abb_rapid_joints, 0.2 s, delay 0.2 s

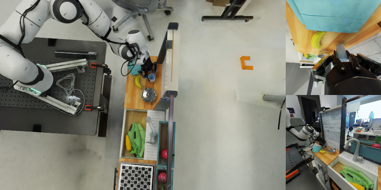R joints 61 80 -41 -95 4 161 100, 639 140 48, 38 -52 -77, 81 58 1, 46. Camera 620 -272 1318, -2 22 -98, 99 10 0
MoveAbsJ [61.2,80.1,-41.4,-94.7,3.5,161.2,100.1], vmax, fine, tool0;
g_MoveTo 46.2;

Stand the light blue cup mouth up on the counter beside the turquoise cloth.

MoveAbsJ [59.5,80.5,-40.2,-93.6,2.8,161.7,99.3], vmax, fine, tool0;
g_MoveTo 6.0;
